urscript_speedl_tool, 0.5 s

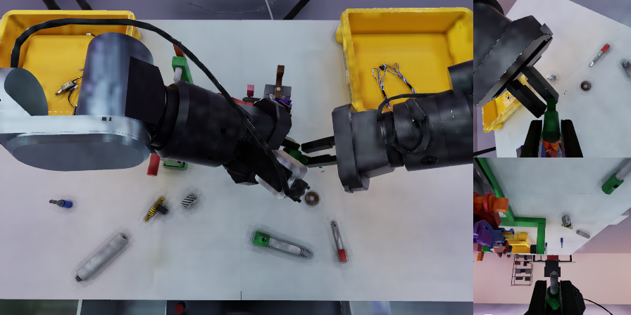R 112 390 121, -78 63 0, -1 0 -100, 10. L 77 377 123, 79 61 0, -44 56 -70, 16. Camera 602, 0 96 29, 100 0 0

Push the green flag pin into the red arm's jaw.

speedl(in_tool([-0.002, 0.000, -0.055, 0.00, -0.01, 0.00]), a=5) # right
rq_move(130) # right
speedl(in_tool([0.001, 0.000, 0.000, 0.00, 0.00, 0.00]), a=5) # left
rq_move(255) # left
